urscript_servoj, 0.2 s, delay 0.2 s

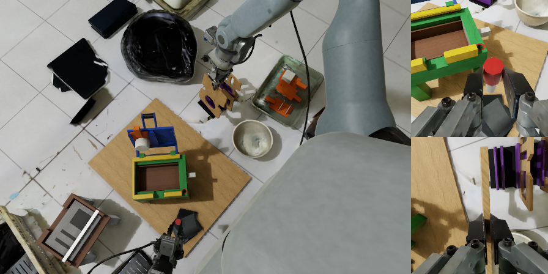R joints -122 -54 32 94 156 -24 0, 430 -349 266, 6 14 -99, -16 -98 -15, 6. L joints 114 -43 -27 -123 -8 3 29, 202 96 258, 38 -72 -58, -88 -47 0, 19. Camera 123 51 1200, 21 -23 -95, -75 -67 0
servoj([-2.1290, -0.9456, 0.5538, 1.6437, 2.7303, -0.4112, 0.0017]) # right
rq_move(240) # right
servoj([1.9977, -0.7590, -0.4685, -2.1498, -0.1424, 0.0578, 0.5062]) # left
rq_move(207) # left

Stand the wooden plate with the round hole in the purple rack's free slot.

servoj([-2.2512, -1.0300, 0.6289, 1.4741, 2.7460, -0.5026, 0.0780]) # right
rq_move(255) # right
rq_move(255) # left
